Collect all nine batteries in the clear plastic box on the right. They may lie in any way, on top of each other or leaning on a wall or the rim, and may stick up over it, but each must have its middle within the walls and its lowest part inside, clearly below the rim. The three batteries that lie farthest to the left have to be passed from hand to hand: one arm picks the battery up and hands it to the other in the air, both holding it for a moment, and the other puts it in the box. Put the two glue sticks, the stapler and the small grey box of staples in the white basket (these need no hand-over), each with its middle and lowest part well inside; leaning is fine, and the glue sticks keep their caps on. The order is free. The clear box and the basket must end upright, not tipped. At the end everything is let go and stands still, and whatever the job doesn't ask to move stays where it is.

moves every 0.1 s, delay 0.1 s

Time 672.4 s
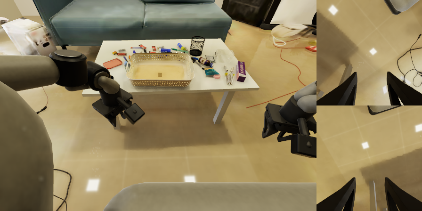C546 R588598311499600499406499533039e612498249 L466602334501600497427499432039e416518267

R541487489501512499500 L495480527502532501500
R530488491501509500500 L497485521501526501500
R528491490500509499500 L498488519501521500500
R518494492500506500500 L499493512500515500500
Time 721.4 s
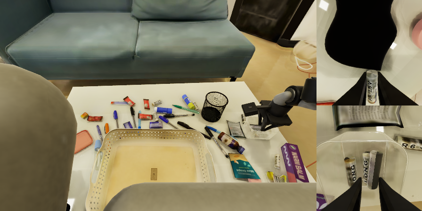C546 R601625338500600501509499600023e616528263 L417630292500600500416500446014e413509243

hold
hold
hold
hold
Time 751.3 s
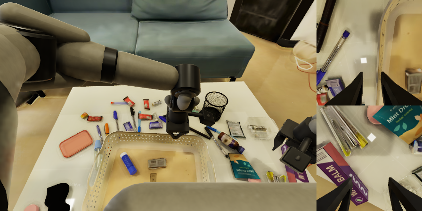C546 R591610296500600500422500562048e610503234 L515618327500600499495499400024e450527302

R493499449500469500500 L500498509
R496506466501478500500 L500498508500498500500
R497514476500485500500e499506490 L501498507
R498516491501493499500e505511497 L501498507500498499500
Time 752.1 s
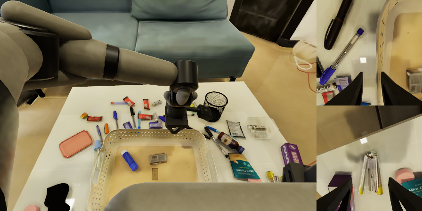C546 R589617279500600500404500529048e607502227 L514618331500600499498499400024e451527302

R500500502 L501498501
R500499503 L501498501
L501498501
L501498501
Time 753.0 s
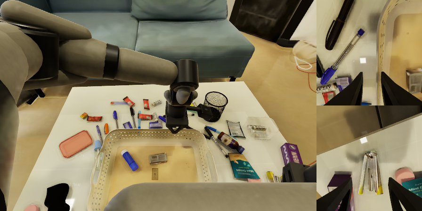C546 R589617280500600501405500530048e608502228 L514617331500600499498499400024e451525302

R500512499 L501469497
R500518498 L499458494
R499519498498499501500 L477458489500504501500
R499518499 L456464483500509502500
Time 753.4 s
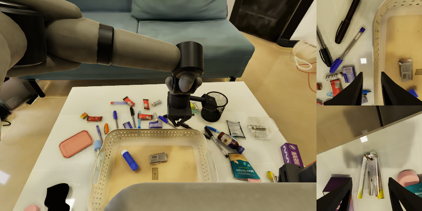C546 R589623280500600500405500530048e609504231 L514602330502600499494500400024e447516296

R499514499 L435480479500512502500
R499512499 L430488481501514501500
R499510498 L428494478500514501500
R500510498 L430493478500514500500
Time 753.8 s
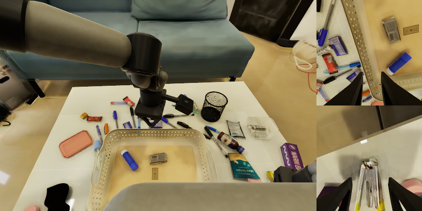C546 R589627280500600500404500529048e611507235 L488598322500600499473499404024e433502274

R500508498 L433492479501514500500
R500506498 L434493479500514500500
R500504498500500500472 L442494480500512500500
R500503498500500500472 L446495484501509500500
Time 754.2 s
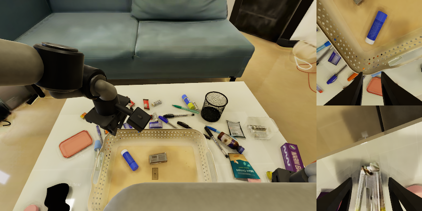C546 R589629280500600501404500529037e612508236 L463595313500600499452499412024e423499249

R500502498500500500484 L458496487500507500500
R500502498500500500488 L466498488500506500500
R500502498499500501488 L477499491500504500500
R500502497499500500488 L483500492499502499500
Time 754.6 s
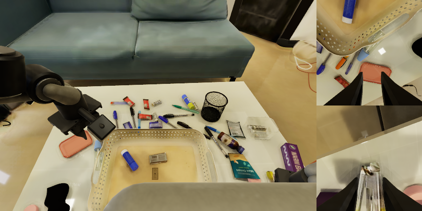C546 R589629280500600501404500529033e612509236 L449593310500600500443500418024e421501236

R500502497e499503497 L492501496
R500502497 L496502498
L500502498
R500502497 L500502498
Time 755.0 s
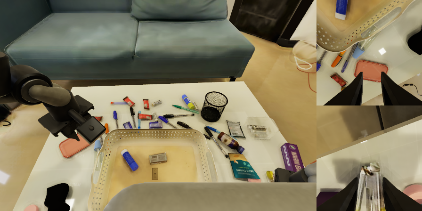C546 R589629281500600502404500529033e612509235 L447593309500600499442500418024e421501234

R500502496 L500502498
R500502496 L500502498
R500502496 L500502498
R501502496 L500501498
R500502496
R500502496
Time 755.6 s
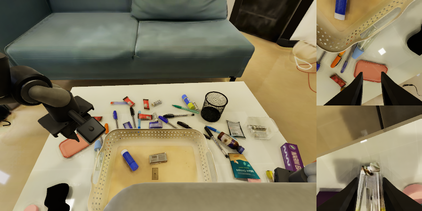C546 R589629281500600502404500529033e612509235 L447594309500600499443499418024e421501234

R500502496
R500502496
R500501496
R500494496
R500487496
R495471497
R491458501500499500490
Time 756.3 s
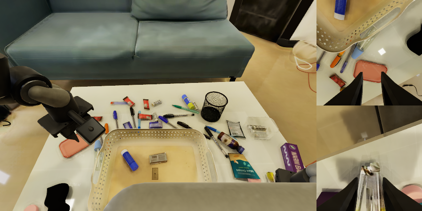C546 R587625279499600499404500529033e611507233 L447594309500600499443499418024e421501234

R469459508501496500490
R450467509501494499490
R433473509500492500490
R433476510500493500490
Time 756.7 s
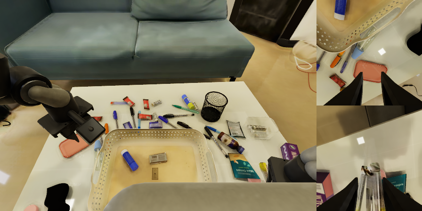C546 R569611282500600499403500523033e609505231 L447594309501600499443499418024e421501234

R433480512501492500490
R431483512501491500490
R429493514502490500490
R429505511501490500490
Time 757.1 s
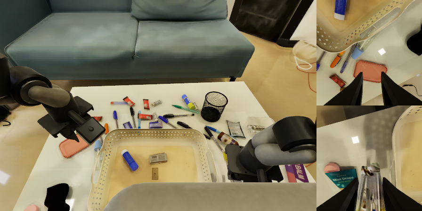C546 R543605288500600501401500515032e610512250 L447594309501600499443499418024e421501234

R436522504498491500490
R444533501498492500490e468535581
R461538501499494500490e467530560
R469534500500494501490
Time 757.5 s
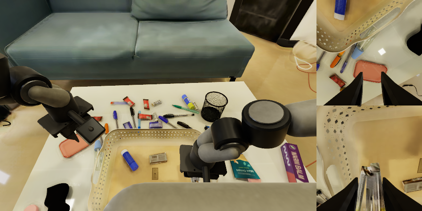C546 R522616290501600499400501505032e603524278 L447594309501600499443499418024e421501233

R482528501
R492526499
R498518497
R499514500
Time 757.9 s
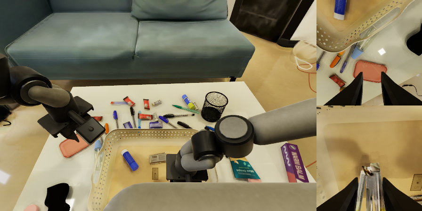C546 R517626291500600500400500503032e597531287 L447594309501600499443499418024e421501233

R498507500500500501514
R499504499500500500514e495497503
R500501499500500500512e496495502
hold
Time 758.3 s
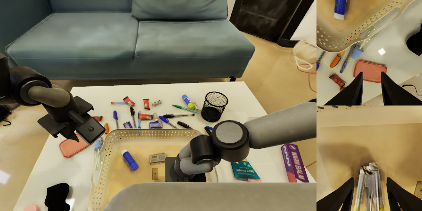C546 R517628290500600500400500503044e596532288 L447594309501600499443499418024e421501233

hold
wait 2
R500493501
R500486501
R499470505
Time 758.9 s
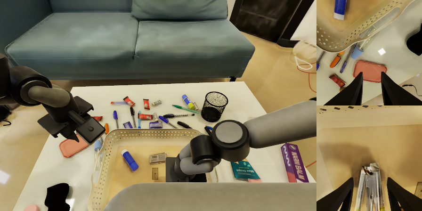C546 R517626291499600500400499504045e596529288 L447594309501600499443499418024e421501233

R499459507
R493462533503498501488
R489473553504497502488
R486484566505498502493
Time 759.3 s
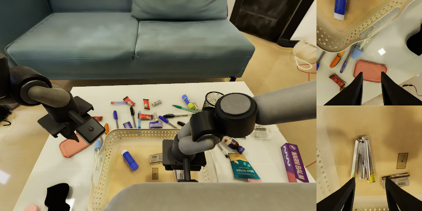C546 R513612303496600503400496502032e596524288 L447594309501600499443499418024e421501233

R482489562504496502500
R480495562504496502500
R480498562504496502500
R479503559504496503500
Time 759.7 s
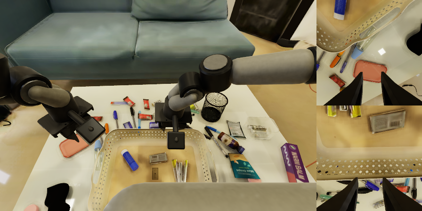C546 R507608331494599510400494498032e589526295 L447594309500600499443499418024e421501234

R477505559504495504500
R479507552503496503500
R481507546503497502500e472525517
R484514530502497501500e478525512
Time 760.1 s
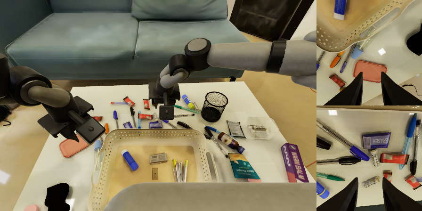C546 R500608355489598516401490494032e579534302 L447594309500600499443499418024e421501234

R488523518500498501500
R493525504
R495518500
R496508499
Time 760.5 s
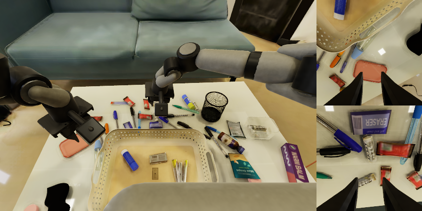C546 R498617360488598516401489493032e573540305 L447594309500600499443499418024e421501234

R498503499
hold
hold
R499505500501498499500
R498509500501496499500
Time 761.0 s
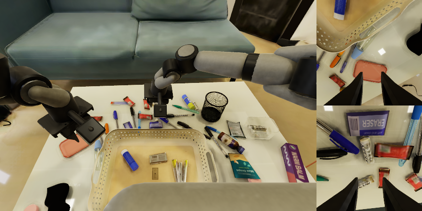C546 R497617361488598517401490492032e572542306 L447594309500600499443499418024e421501234

R497515500500497500500
R496519500500498500500
R497516500
R497511499
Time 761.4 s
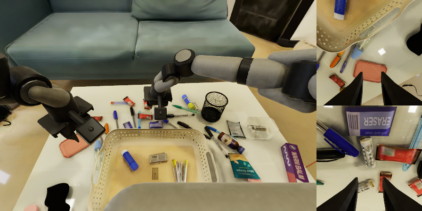C546 R496623362488598518401490490032e570544306 L447594309500600499443499418024e421501234

R498505498
R499503498
R499502498
R500502498
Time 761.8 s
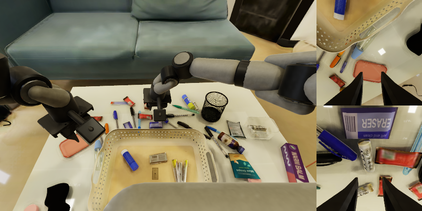C546 R496624362488598517401490489032e569545306 L447594309500600499443499418024e421501234

R499502498
R499502498
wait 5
R500504500
R500509500499499500500
R500512500
R500511501
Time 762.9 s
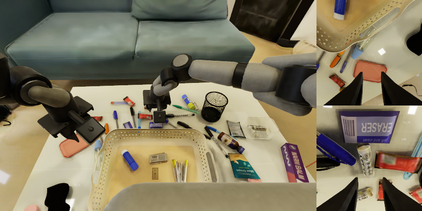C546 R496626361488598517401490488032e568546306 L447594309500600499443499418024e421501234

R498508502
R499507502
R499504502500501500495
R500501501500501500495
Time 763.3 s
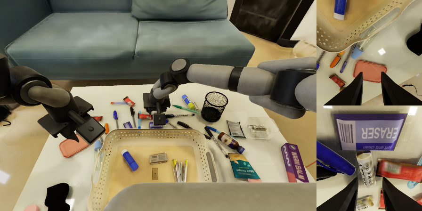C546 R495630362488598516401490488031e567548306 L447594309500600499443499418024e421501234

R500500501500501500493
R500500501500501500493
R501499502500501500493
R501499502500501500493
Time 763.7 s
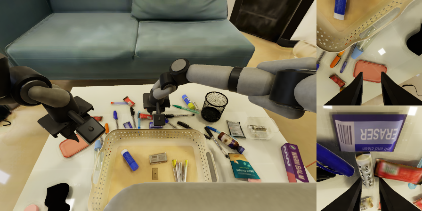C546 R495630361488598516401490488020e567548306 L447594309500600499443499418024e421501234

R501500501500500500493
R501500501500500500493
R501500501500500500493
R501500501500500500495
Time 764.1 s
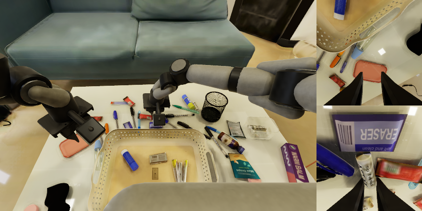C546 R495630362488598516401490488016e567548306 L447594309500600499443499418024e421501234

R501500500500500500495
R501500500500500500507
hold
hold
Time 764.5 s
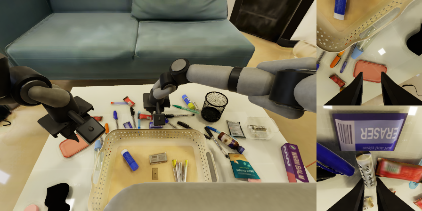C546 R495630362488598516401490488016e567548306 L447594309500600499443499418024e421501234

hold
R500492499500500500490
R501485498
R509470493500503500490
R517459491500505499490
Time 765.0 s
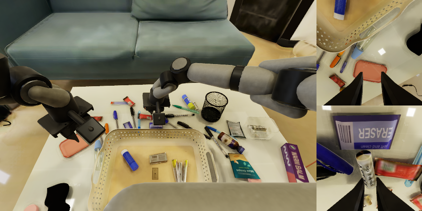C546 R495627360487598515401488489015e570546306 L447594309500600499443499418024e421501234

R540463484498516498490
R559473478496526497490
R572482471495531496490
R574483472495532496490e555476460
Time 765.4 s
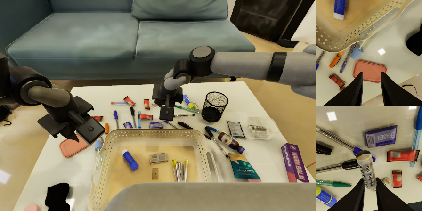C546 R513612350492599513402489519015e588534297 L447594309500600499443499418024e421501234

R572483472496532496490e549476456
R571484474497533496490
R574489477497534496490
R575491480497534496490
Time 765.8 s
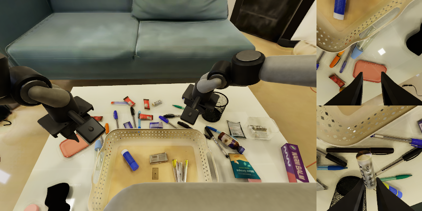C546 R539607339501600509421495561015e604525280 L447594309500600499443499418024e421501234

R576496488498534495490
R575500491499533495490
R573504495500532495490
R572506497501531496490
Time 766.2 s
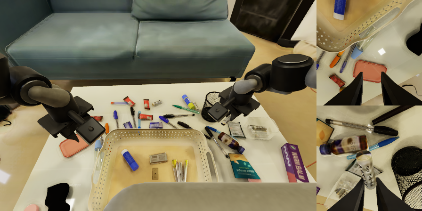C546 R569607335511599504456501590015e611518266 L447594309500600499443499418024e421501234

R565507499501528496490
R559507498501526496490
R545506498501520497490e506504492
R536504500501516497490e505505494
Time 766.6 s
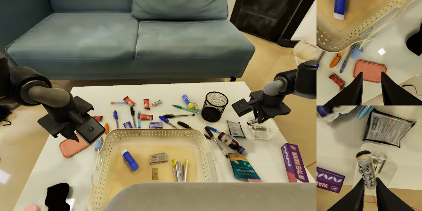C546 R592609335517599502490500600015e613517261 L447594309500600499443499418024e421501234

R526505497500512498490
R517505495499508499490
R510502497500504499490
R505499501
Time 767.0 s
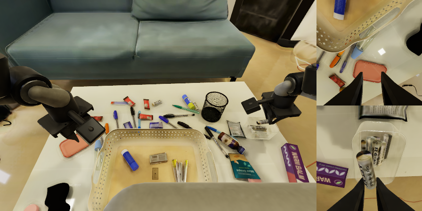C546 R600610334519598499501500600015e614518260 L447594309500600499443499418024e421501234

hold
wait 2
R503506499500503500490
R505513498500506500490
R506520497500505500490
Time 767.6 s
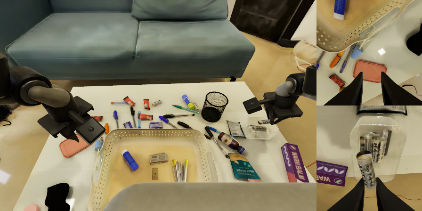C546 R602612334520598499506499600015e614519260 L447594309500600499443499418024e421501234

R503523498500502501490
R501519499
R501514498
R499507500499500500514
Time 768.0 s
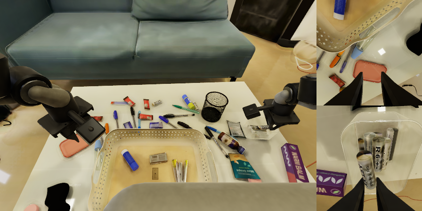C546 R603619333520598499508499600015e615522262 L447594309500600499443499418024e421501234

R499504500500500500508
R498502500500500500506
hold
hold
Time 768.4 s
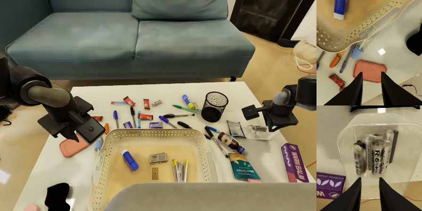C546 R604619334520598499509499600023e614522262 L447594309500600499443499418024e421501234

R498501499
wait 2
R498493500
R497486500
R485476507502504502518
R478468515504509503518
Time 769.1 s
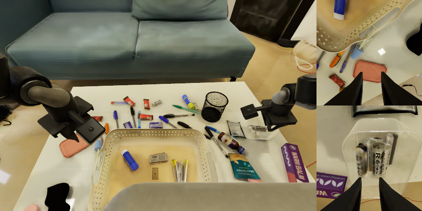C546 R601616334519598499511499599030e614522263 L447594309500600499443499418024e421501234

R462464525507514506511
R449464532509517509500
R442464534510518510500
R443464534509519510500
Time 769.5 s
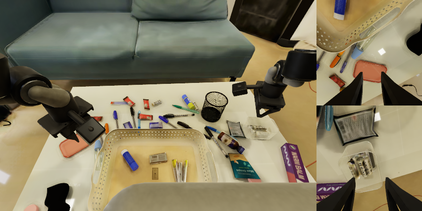C546 R585602345510599506537491593040e611523271 L447594309500600499443499418024e421501234

R442467535508519511500
R441471536508519512500
R441491534506521513500
R437508532505521515500
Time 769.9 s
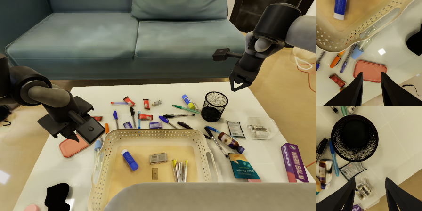C546 R563588361498598520565486575040e604533285 L447594309500600499443499418024e421501234

R442530528503518513500
R446542528503518513500e460564527
R452548527503517512500
R455552519501513512500
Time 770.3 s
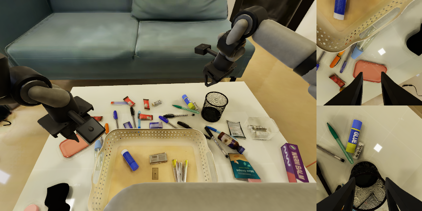C546 R545600373489596527581493558040e592550297 L447594309500600499443499418024e421501233

R470543511499507508500e482507505
R482533508499504504500e494480505 Le499490506
R500511512502503500500 Le499490506
R504501516504502500500 L501497505e497492506
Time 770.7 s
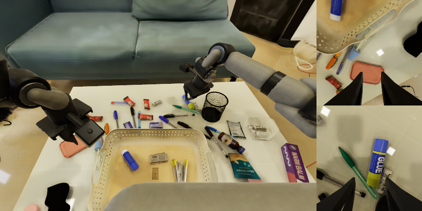C546 R536617374484595525585501553040e585558299 L446595307500600497443498418024e421501233

R497504505 L502496506e495495504
R497502501e497495500 L500503498e495495503
R498499501e499494499 L499504497e495495503
R499498500 L501499497
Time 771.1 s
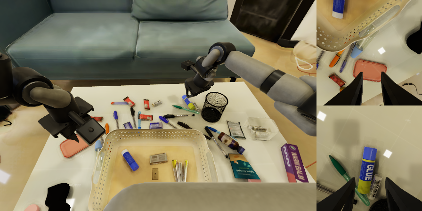C546 R537617377484595528586499552040e584557300 L446595309500600498442498419024e421500235

R499497501 L500498500
hold
hold
hold
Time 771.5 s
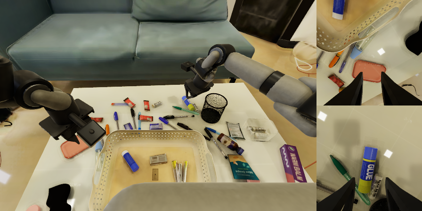C547 R536621376483595528585500553040e584560300 L447598307500600498444498417024e422503233

hold
hold
hold
hold
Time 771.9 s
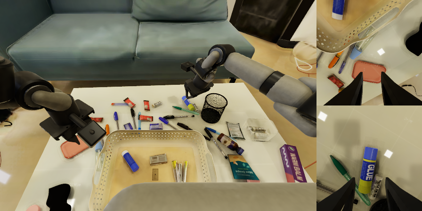C547 R536621376483595528585500553040e584560300 L447598307500600498444499417024e421503233

R499503501496504501500
R498507503493507501500
R494512505488510501500
R491516505485512502500e459482520
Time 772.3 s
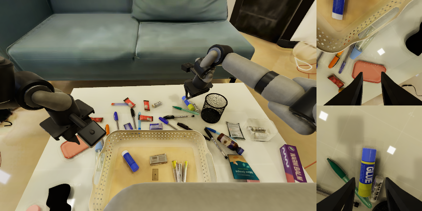C547 R536626377484597519590506544040e578559302 L447598307500600498443499418024e421503233

R489515504490508501500e467480515
R489508507498503501500
R491508505
R496511502
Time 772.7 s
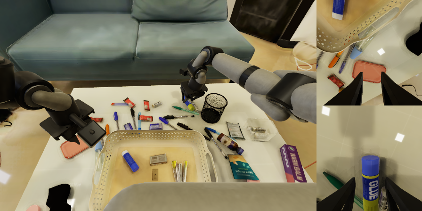C547 R533631379484598513593510536040e568556307 L447598307500600498443499418024e421503233

R498506501500500500495e495493502
R499502499500500500495e498493501
R498497499500500501493
R499497501500500501493
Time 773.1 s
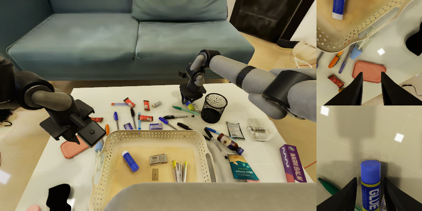C547 R532634379485598512593510536034e567555307 L447598307500600498444499417024e421503233

R500498501500500500493
R500498500500500500493
R501498500500500500493
R501498500500500500493
